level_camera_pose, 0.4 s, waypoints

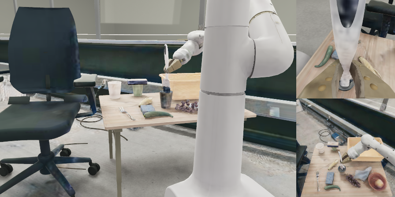R 103 195 1312, -69 56 -46, -55 0 83, 23. Camera 406, 0 26 97, 100 0 0
R526549578431556454445500583023

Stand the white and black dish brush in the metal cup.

R526554578432557454444500583020
